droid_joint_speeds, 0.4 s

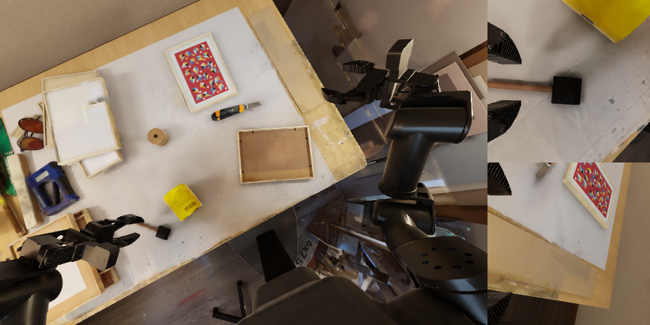R joints -2 -25 -30 -118 11 57 67, 482 -429 146, 75 32 -57, 40 -92 1, 105. L joints 7 74 -3 -99 -7 -31 -84, 298 396 54, -16 -24 -96, -79 62 -2, 45. Camera 286 -19 701, 10 -5 -99, -42 -91 0

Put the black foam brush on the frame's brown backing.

[0.00, 0.00, 0.00, 0.00, 0.00, 0.00, 0.00, 0.00, -0.11, -0.01, -0.16, 0.00, -0.11, -0.08, 0.00, 0.58]
